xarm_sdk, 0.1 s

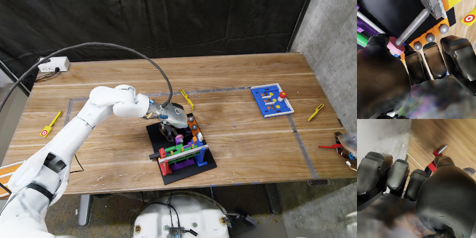R 394 -660 38, 26 -30 -92, -92 20 -33, 13, tips -15 -154 236, -15 -174 237, 3 -143 142, 23 -147 143, 40 -148 124. L 472 -6 84, -6 1 -100, 41 -91 -3, 32, tips -44 146 232, -44 188 232, -19 151 138, 1 153 133, 18 163 120. Camera 34 36 875, 55 -5 -83, -10 -100 0
right.set_servo_cartesian([394.1, -659.7, 38.4, -160.3, -13.1, -106.8])
right.set_gripper_position(122)
right.move_thumb(-14.7, -153.6, 235.9)
right.move_index(-14.9, -174.4, 236.8)
right.move_middle(2.9, -143.3, 141.8)
right.move_ring(22.9, -146.8, 142.8)
right.move_little(39.9, -148.3, 124.4)
left.set_servo_cartesian([472.1, -5.8, 83.7, -178.2, 2.8, 24.4])
left.set_gripper_position(289)
left.move_thumb(-44.0, 146.1, 232.1)
left.move_index(-44.3, 188.1, 232.4)
left.move_middle(-19.4, 150.6, 138.3)
left.move_ring(1.2, 152.5, 133.1)
left.move_little(17.9, 163.5, 120.4)

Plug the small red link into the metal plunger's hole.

right.set_servo_cartesian([395.3, -658.9, 37.3, -160.2, -13.1, -106.8])
right.set_gripper_position(0)
right.move_thumb(-14.0, -155.2, 235.2)
right.move_index(-14.5, -172.8, 236.2)
right.move_middle(2.8, -143.4, 141.7)
right.move_ring(22.9, -146.8, 142.9)
left.set_servo_cartesian([472.1, -5.6, 83.6, -178.1, 2.7, 24.3])
left.set_gripper_position(0)
left.move_thumb(-44.2, 145.8, 232.2)
left.move_index(-44.3, 188.3, 232.4)
left.move_middle(-19.3, 150.6, 138.4)
